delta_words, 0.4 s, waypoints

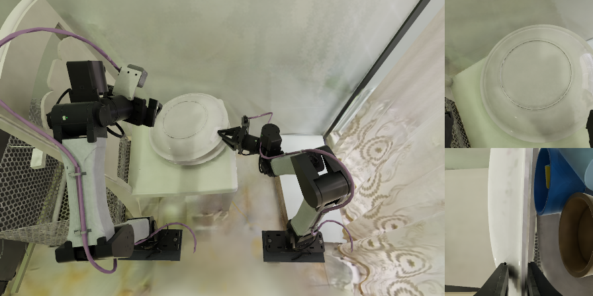R 13 733 472, -92 7 38, 9 100 4, 12. L -200 509 425, 27 65 71, 93 0 -36, 90. Camera 1257, 2 87 49, 100 -2 0

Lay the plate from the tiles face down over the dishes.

R right 8 down 40 near 2 tipnear 7 cw 2 tipright 5 close 3 L right 0 open 1
